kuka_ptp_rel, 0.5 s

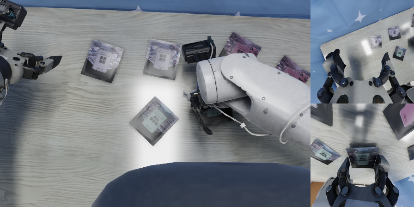R joints -32 -63 11 -88 -28 46 79, 362 -90 34, 0 0 -100, 27 -96 0, 75. L joints 84 -79 -103 -120 60 -22 -82, 427 284 195, 60 -24 -77, -34 -94 3, 111. Camera 184 30 1030, 17 1 -99, 5 -100 0

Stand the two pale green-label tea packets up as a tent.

R: PTP_REL {A1 4.10, A2 3.05, A3 -3.08, A4 -0.84, A5 5.65, A6 -0.98, A7 -2.26}
R: GRIP(64.0)
L: PTP_REL {A1 -1.67, A2 6.42, A3 14.72, A4 0.24, A5 0.92, A6 11.38, A7 -3.53}
L: GRIP(105.3)
